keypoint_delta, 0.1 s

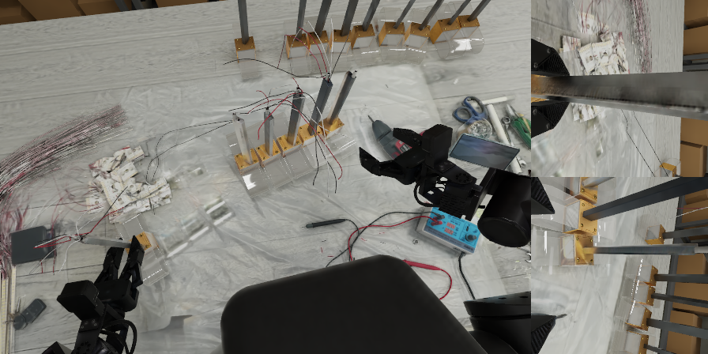R 284 694 305, -41 55 73, 87 0 49, 103. L -336 713 35, -14 54 83, 99 0 17, 28. Camera 838, 0 96 28, 100 0 0

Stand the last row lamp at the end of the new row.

R500500500500500500500500500 L500499501472500495527500505
